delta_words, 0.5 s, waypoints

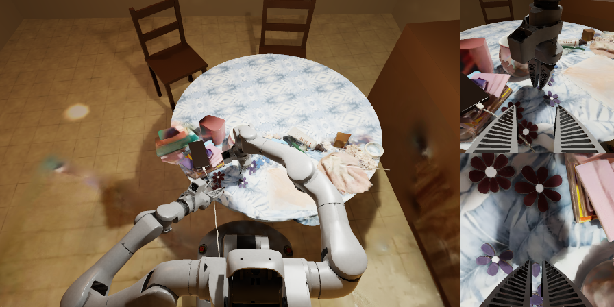R 22 1246 707, -2 100 6, -29 -6 96, 15. L -91 1121 561, 48 58 66, 81 0 -59, 59. Camera 1264, -2 84 55, 100 3 0

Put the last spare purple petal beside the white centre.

R right 1 down 3 near 2 tipaway 0 close 15 L right 0 tipaway 0 open 1
